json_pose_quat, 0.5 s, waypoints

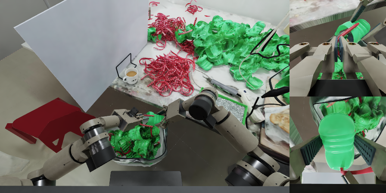R 458 -66 1, 8 50 -86, -98 21 3, 58. L 452 23 53, 45 -42 -79, -68 -73 0, 3. Base. Head 0 58. Camera 172 -2 672, 54 1 -84, 0 -100 -1
{"right": {"position": [0.458, -0.066, 0.001], "rotation": [0.194, -0.602, 0.755, 0.176], "gripper": 0.058}, "left": {"position": [0.452, 0.023, 0.053], "rotation": [0.118, 0.880, -0.346, 0.304], "gripper": 0.003}, "base": [0.000, 0.000, 0.000], "head": [0.000, 1.013]}

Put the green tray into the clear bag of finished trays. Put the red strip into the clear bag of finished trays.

{"right": {"position": [0.457, -0.064, -0.012], "rotation": [0.195, -0.601, 0.754, 0.179], "gripper": 0.017}, "left": {"position": [0.449, 0.073, -0.009], "rotation": [0.116, 0.883, -0.336, 0.306], "gripper": 0.000}, "head": [0.000, 1.011]}
